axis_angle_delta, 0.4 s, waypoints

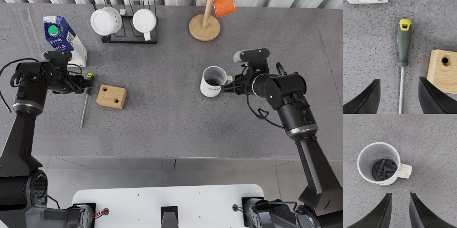R 372 -221 184, 52 10 -85, 19 -98 0, 20. L 403 301 112, 30 0 -95, -1 -100 -1, 42. Camera 66 1 789, 33 -2 -94, -3 -100 1

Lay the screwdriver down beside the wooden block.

done
